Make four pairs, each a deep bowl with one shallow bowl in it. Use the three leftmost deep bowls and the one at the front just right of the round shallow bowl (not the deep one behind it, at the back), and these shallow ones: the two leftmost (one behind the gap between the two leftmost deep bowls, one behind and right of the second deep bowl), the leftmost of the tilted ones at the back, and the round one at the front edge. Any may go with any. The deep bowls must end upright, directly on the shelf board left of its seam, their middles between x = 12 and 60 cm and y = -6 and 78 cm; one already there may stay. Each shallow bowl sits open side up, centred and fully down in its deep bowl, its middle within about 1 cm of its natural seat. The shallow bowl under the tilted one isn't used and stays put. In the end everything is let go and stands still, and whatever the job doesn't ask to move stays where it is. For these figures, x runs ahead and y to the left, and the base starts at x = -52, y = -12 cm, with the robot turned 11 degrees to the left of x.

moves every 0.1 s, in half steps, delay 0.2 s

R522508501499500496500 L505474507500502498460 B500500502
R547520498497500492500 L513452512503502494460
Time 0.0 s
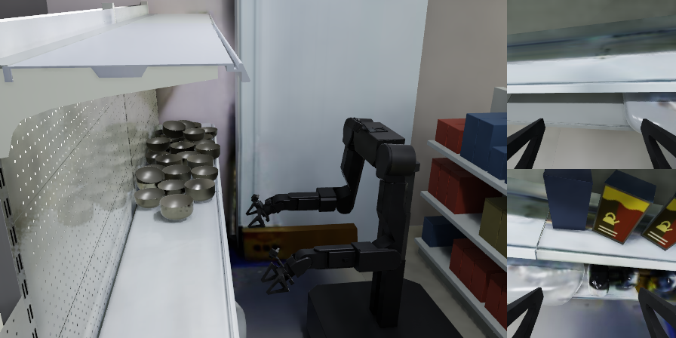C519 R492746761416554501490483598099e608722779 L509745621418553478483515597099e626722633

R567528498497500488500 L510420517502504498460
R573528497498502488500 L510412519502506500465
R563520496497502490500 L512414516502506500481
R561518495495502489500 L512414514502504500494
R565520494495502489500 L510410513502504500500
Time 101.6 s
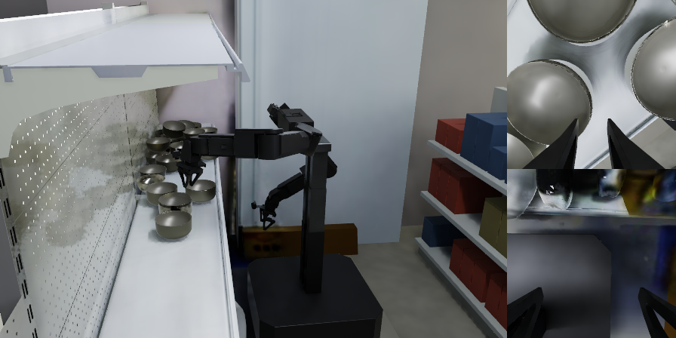C519 R512786826465594496487499599099e594703846 L435667676481598506567508574029e515605644

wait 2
L498512498494500499500
L497522496488500500500
L500526500488500498500
L503522504490500499500
L503518506490502499500
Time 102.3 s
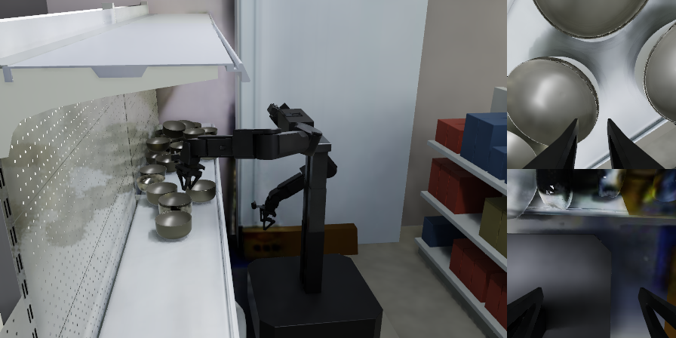C519 R512786826465594496487499599099e594703846 L434670673481598500565513575029e513605645

L504518513492504499500
L504514513494504499500
L507514511496504499500
L505514509494504499500e494512497
L505516511494504497500
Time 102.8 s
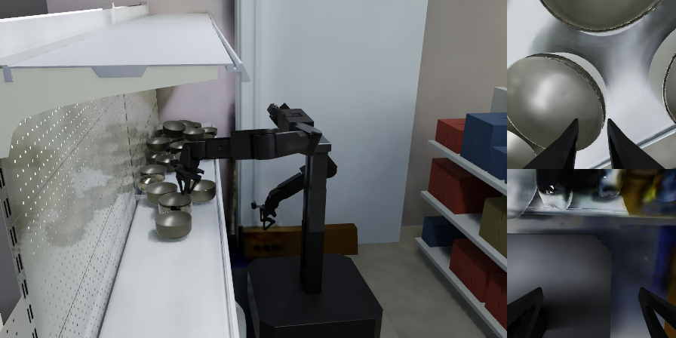C519 R512786826465594496487499599099e594703846 L433674672481598492564519575029e511606646

L504508517
L502494516
L502492514
L500492512
L500492512
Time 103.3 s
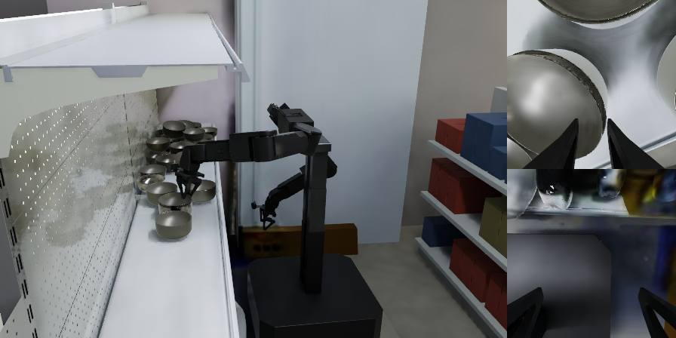C519 R512786826465594496487499599099e594703846 L433677671483598488564520574029e510608646

L500492512
L501494510
L501494506
L500494502
hold
hold
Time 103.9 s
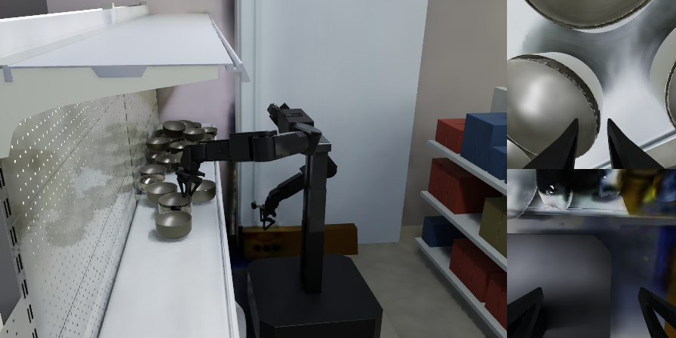C519 R512786826465594496487499599099e594703846 L434677673482598489565520573029e510608646

hold
L500496500
L500492500
L502494500
L500496502
hold
L500496500
L500496500
hold
hold
L500496500
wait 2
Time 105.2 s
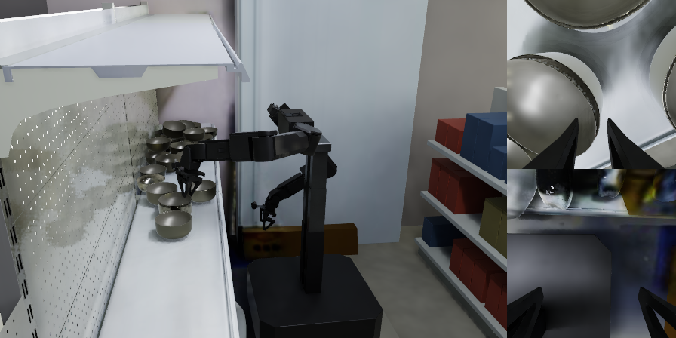C519 R512786826465594496487499599099e594703846 L434676673482598489565520573029e510607646

hold
hold
L500500500500500500471
L500500500500500500471
L500500500500500500484
hold
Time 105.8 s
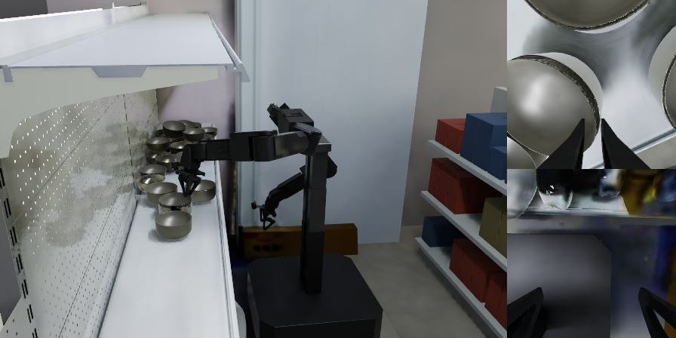C519 R512786826465594496487499599099e594703846 L434676673482598489565520573009e510607646

hold
hold
L500488500
L500474500
L498476500
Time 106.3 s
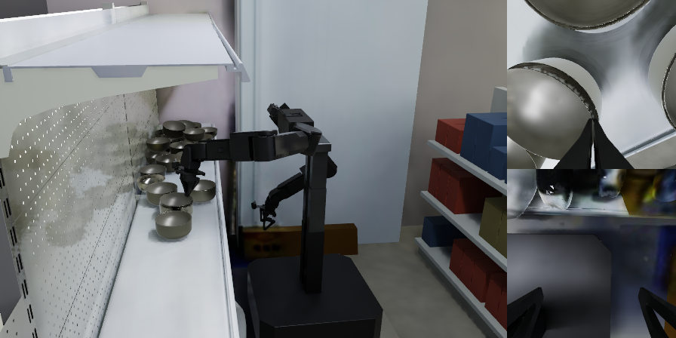C519 R512786826465594496487499599099e594703846 L434676673483598489565520573002e510607646

L494486499
L498496498
L498498498
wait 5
L498478498
L498458498
L497458494500510502499
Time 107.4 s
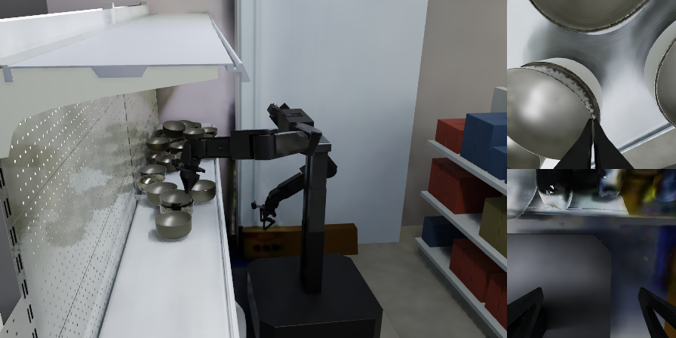C519 R512786826465594496487499599099e594703846 L434673673483598489566520573002e511606646

L499470490498520504499
L503488480496520501499
L503490476496518501499
L502488472498516502499
L501488474498518502499
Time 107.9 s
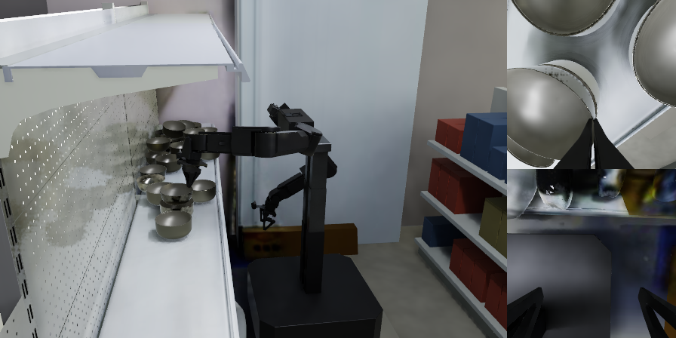C519 R512786826465594496487499599099e594703846 L436667674483598490577520560002e513604646

L497490479498508504499
L494492483
L496494487
L495494489
L495494489
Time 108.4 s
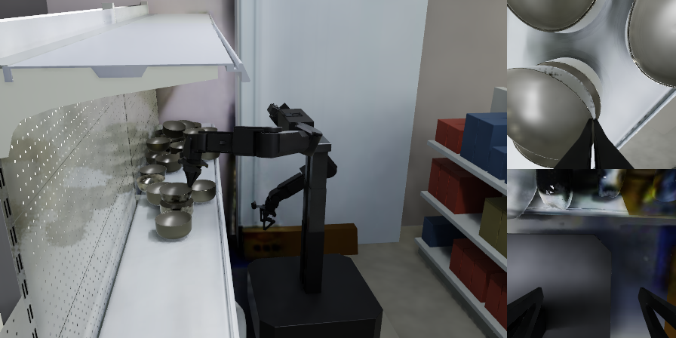C519 R512786826465594496487499599099e594703846 L437666672482598492583520551002e514604645

L497496492
L499498494
hold
hold
hold
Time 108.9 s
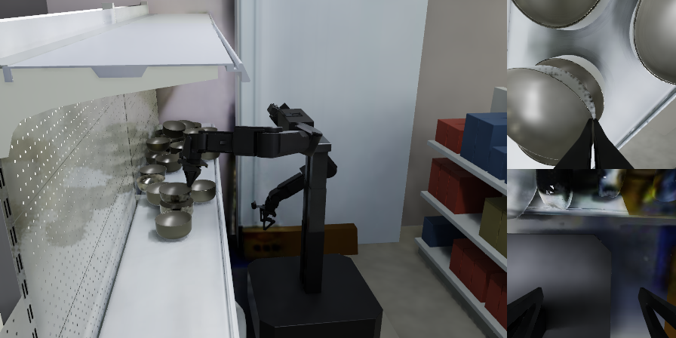C519 R512786826465594496487499599099e594703846 L436665671481598491583521552002e515604645

hold
L498518502498500500499
L498532504496500499499
L503544508496502498499
L506540513497502496499
L510542515497504492499
L512538518497506494499
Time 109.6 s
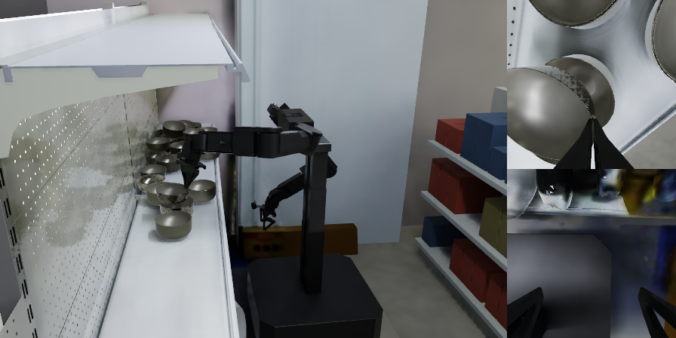C519 R512786826465594496487499599099e594703846 L434666669477597488580526554002e514604645

L510540515499504494499
L512540518499506492499
L510540515497504492499
L510540517497504494499
L512542520497506494499
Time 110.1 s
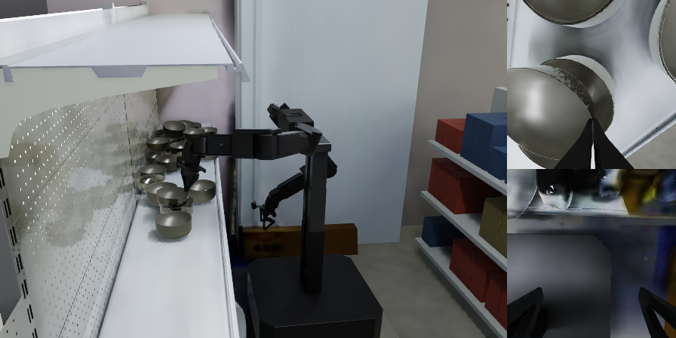C519 R512786826465594496487499599099e594703846 L434670669477596487580527554002e514606645

L514536520499506492499
L512530518499506492499
L512526516499506492499
L512526516499506492499
L510524515499504492499
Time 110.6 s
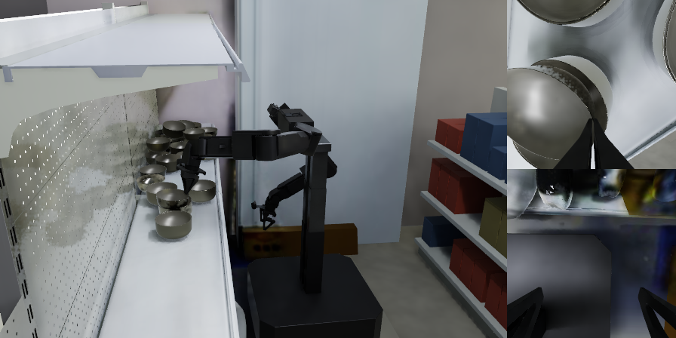C519 R512786826465594496487499599099e594703846 L434672669476596486580528554002e513606645

L510524515499504494499
L508520513501504494499
L507510507
hold
hold
L500500502500500500529
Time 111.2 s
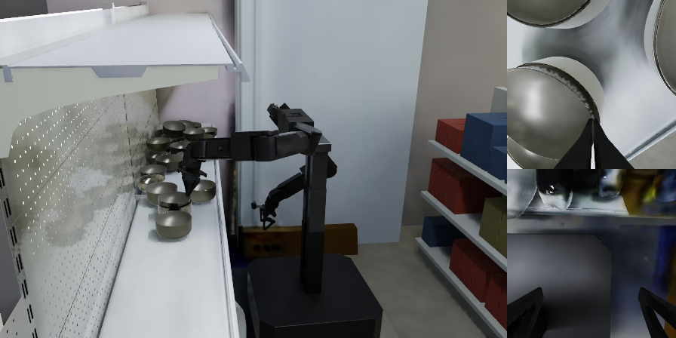C519 R512786826465594496487499599099e594703846 L435675671479597486581526552002e512607645

L502500502500500500529
L502502502500500500522
hold
hold
hold
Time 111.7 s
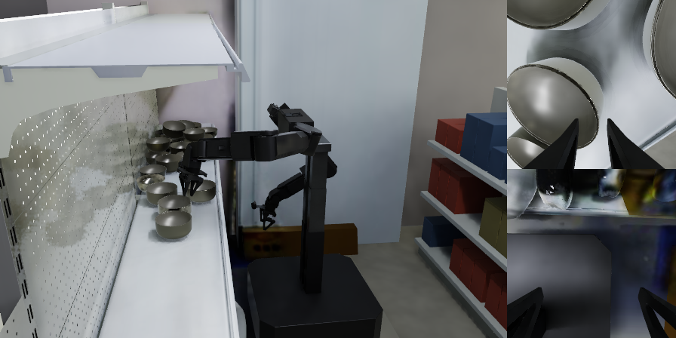C519 R512786826465594496487499599099e594703846 L435675671479597486581526552029e512607645

hold
L500474500
L500446500
L498422502507492507500
L496404503512482516500
L501424504516476520500
L513452508520476521500
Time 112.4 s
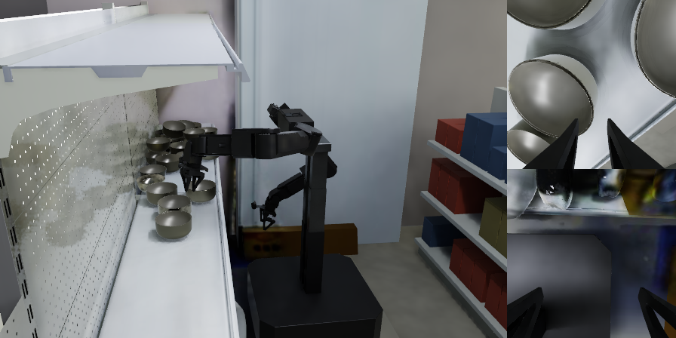C519 R512786826465594496487499599099e594703846 L436669673481597488580522556029e513605645

L519470510522476519500
L518468514520476519500
L516462516520476519500
L516462516520478519500
L516464514520478521500
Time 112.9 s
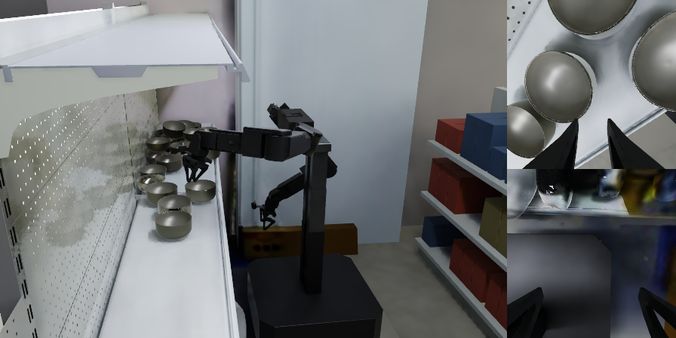C519 R512786826465594496487499599099e594703846 L439661675470595497560521577029e523606641

L516464514522476521500e546500488
L518464514522476519500e542500489
L519466512518476518500
L521474513518476516500
L520470515520478519500
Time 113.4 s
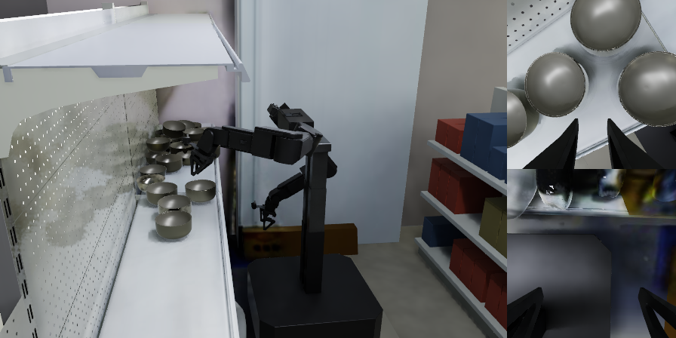C519 R512786826465594496487499599099e594703846 L442655678456589505538513592029e532607638

L516464516520478521500
L516464514518478518500
L511470511511488511500
L505478507503498508500
L500482498501500506500
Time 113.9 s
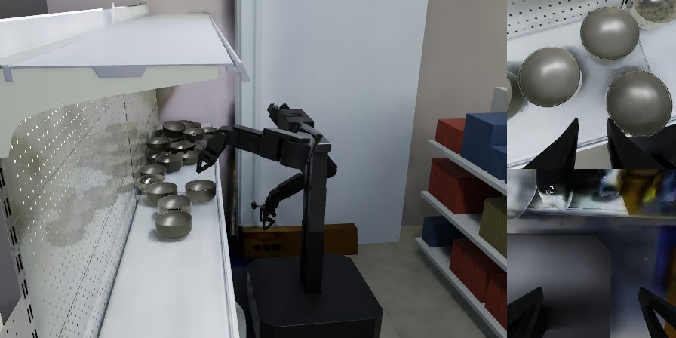C519 R512786826465594496487499599099e594703846 L446652681445583508516501599029e537610636

L500482496
L499482494
L499482494
L499486496
L498492498
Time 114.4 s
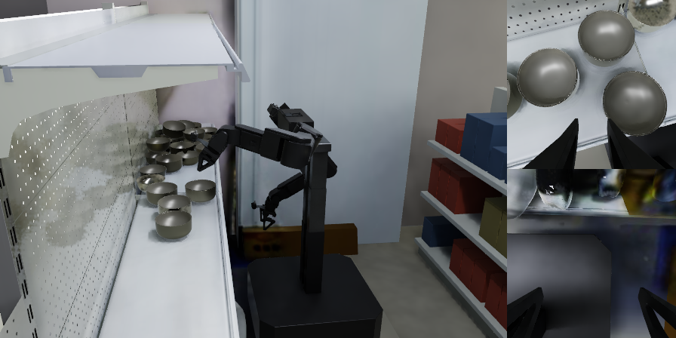C519 R512786826465594496487499599099e594703846 L446651682443582509516501599029e538610636

L498496498
hold
hold
hold
hold
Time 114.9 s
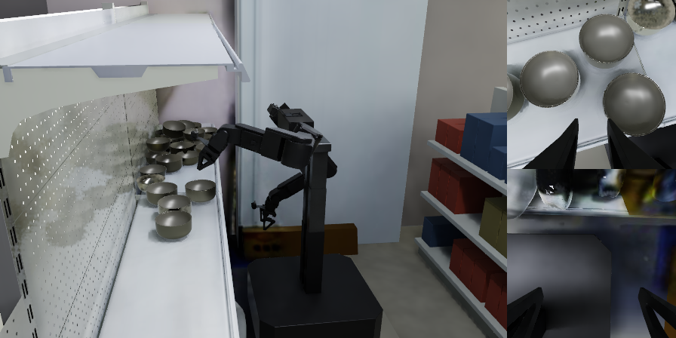C519 R512786826465594496487499599099e594703846 L446650682442581509516501599029e539610635

hold
hold
hold
hold
hold
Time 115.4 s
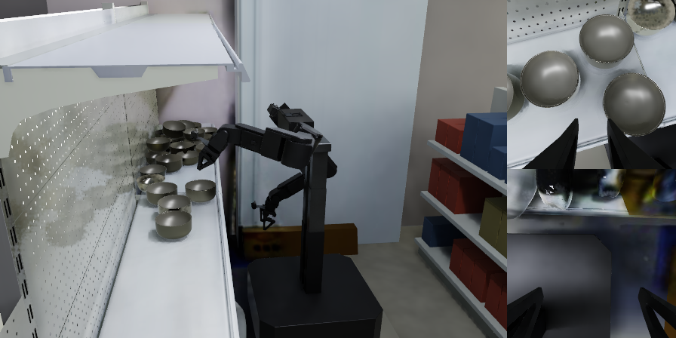C519 R512786826465594496487499599099e594703846 L446650682442581509516501599029e539610635

hold
hold
hold
hold
hold
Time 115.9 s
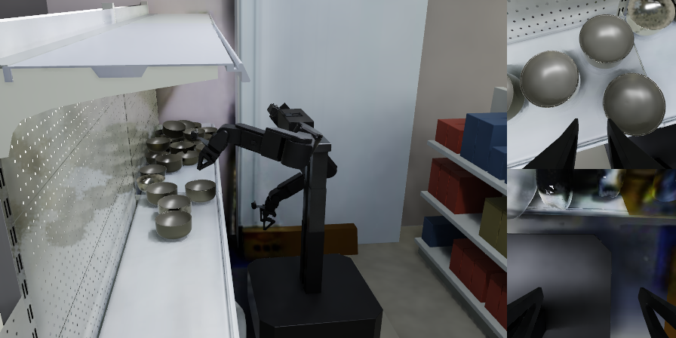C519 R512786826465594496487499599099e594703846 L446650682442581509516501599029e539610635

done
